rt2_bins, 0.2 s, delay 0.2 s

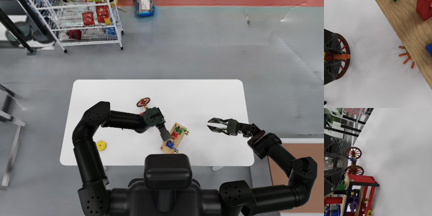R 412 -253 152, 29 82 -49, -96 25 -15, 17. L 440 63 82, 20 9 -97, -48 88 -2, 10. Camera 29 1 1346, 37 1 -93, 1 -100 -1

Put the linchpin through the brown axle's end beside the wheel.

0 128 128 128 128 128 128 208 128 128 127 128 128 128 188
